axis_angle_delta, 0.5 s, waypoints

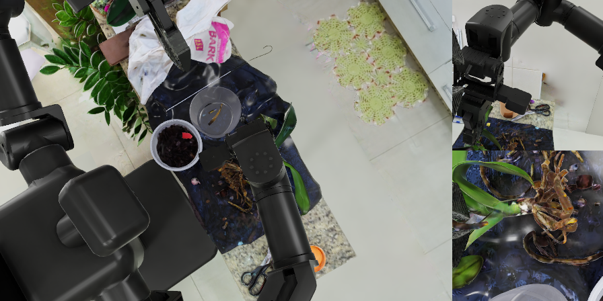R 435 -39 133, 14 -3 -99, 17 99 0, 12. L 361 144 459, -4 -86 -50, -8 51 -86, 24. Camera 271 -133 1198, 8 13 -99, 83 -55 0

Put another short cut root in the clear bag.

right position: -2.6 16.6 0.3; rotation: 0.66 -0.28 0.69 15.6; gripper: 0.5
left rotation: 0.96 -0.27 -0.11 0.1; gripper: 2.4
